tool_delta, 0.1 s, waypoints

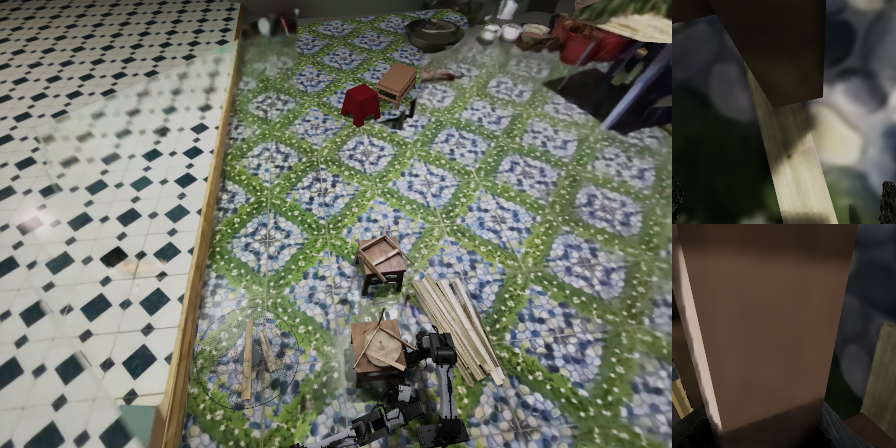R 327 1792 387, -74 63 -22, 65 76 1, 35. L 335 1834 255, 13 77 62, 98 -3 -18, 93. Camera 1897, 0 81 59, 100 0 0

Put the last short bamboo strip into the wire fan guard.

R500479498514502504465 L501495503504506501501
